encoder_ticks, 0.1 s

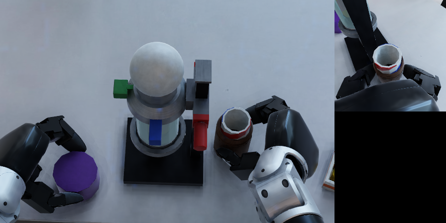R joints -40 -11 22 49 4 30 -25, 399 -87 35, 37 67 -65, 87 -49 -1, 47, tips -16 47 128, -17 103 125, -50 35 57. L joints -31 35 -42 31 -5 10 5, 341 122 35, 1 -71 -71, 100 3 -2, 56, tips 10 48 127, 12 114 135, 44 38 56. Camera 4 -1 863, 46 1 -89, 2 -100 0
1587,1923,2296,2604,2092,2392,1762,47,-16,47,128,-17,103,125,-50,35,57,1695,2445,1573,2404,1988,2161,2105,56,10,48,127,12,114,135,44,38,56

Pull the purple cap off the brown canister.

1588,1927,2298,2603,2091,2390,1759,0,-16,47,128,-17,103,126,-50,35,57,1696,2444,1569,2404,1990,2162,2104,13,10,48,127,12,114,135,44,38,56
